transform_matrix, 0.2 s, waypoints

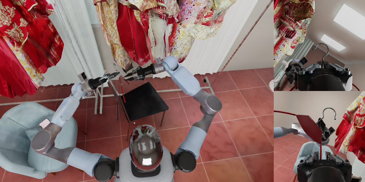R 495 69 1077, -19 97 -16, 94 22 25, 22. L 456 106 1175, -1 -89 45, -85 25 47, 7. Camera -161 35 1872, 57 -3 -82, -8 -100 -2
right matrix: -0.277 0.943 -0.185 0.495 0.102 0.221 0.970 0.069 0.955 0.250 -0.158 1.077; gripper: 0.022
left matrix: 0.531 -0.847 -0.012 0.456 0.379 0.251 -0.891 0.106 0.758 0.468 0.455 1.175; gripper: 0.007

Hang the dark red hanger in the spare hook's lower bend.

right matrix: -0.263 0.953 -0.150 0.498 0.099 0.181 0.978 0.035 0.960 0.242 -0.142 1.085
left matrix: 0.526 -0.851 0.003 0.459 0.381 0.233 -0.895 0.109 0.760 0.471 0.447 1.174; gripper: 0.000
